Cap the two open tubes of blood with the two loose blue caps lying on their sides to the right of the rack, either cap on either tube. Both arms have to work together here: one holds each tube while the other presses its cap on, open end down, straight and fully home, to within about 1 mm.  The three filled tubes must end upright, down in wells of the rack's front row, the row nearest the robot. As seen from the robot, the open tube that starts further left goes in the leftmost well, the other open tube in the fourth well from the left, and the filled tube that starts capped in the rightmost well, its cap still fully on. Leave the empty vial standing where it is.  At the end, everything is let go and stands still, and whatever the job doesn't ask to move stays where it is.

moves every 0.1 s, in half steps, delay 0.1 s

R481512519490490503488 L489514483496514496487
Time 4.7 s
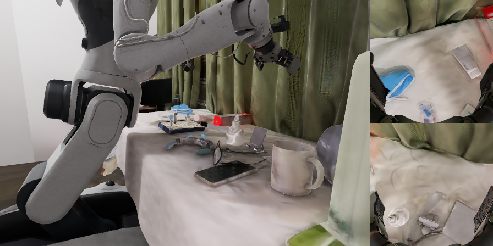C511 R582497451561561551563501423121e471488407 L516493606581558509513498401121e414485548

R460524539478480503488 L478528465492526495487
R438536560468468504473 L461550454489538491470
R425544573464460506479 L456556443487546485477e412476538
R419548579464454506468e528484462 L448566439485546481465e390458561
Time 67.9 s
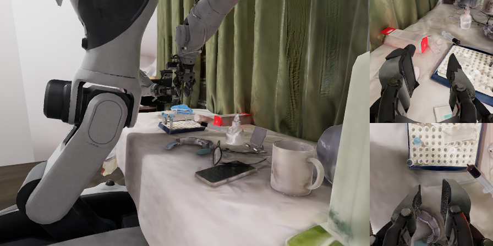C511 R499522503487592537592498538025e537432414 L493521570575499434434498425037e399463587

hold
hold
hold
hold
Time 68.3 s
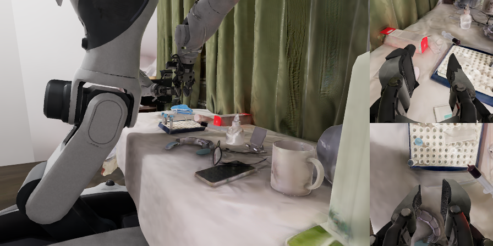C511 R498521503487592537592498538025e537432414 L493521570575499434434498425037e399463587

hold
hold
hold
hold
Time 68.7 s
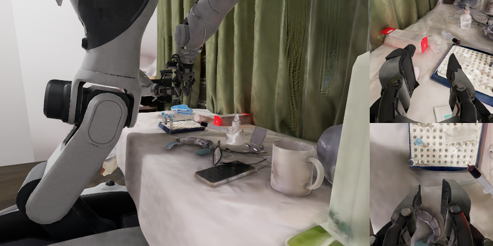C511 R498521503487592537592498538025e537432414 L493521570575499434434498425037e399463587

hold
hold
hold
hold
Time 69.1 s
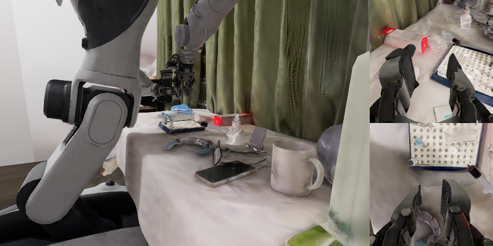C511 R498521503487592537592498538025e537432414 L493521570575499434434498425037e399463587

done
